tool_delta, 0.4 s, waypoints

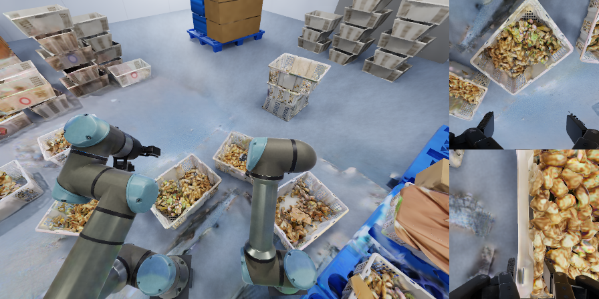R 175 1072 643, 0 100 0, 49 0 87, 37. L -318 535 407, -3 89 45, -100 -2 -3, 88. Camera 1238, -1 78 63, 100 1 0

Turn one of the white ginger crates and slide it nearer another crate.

R499500531500500500499
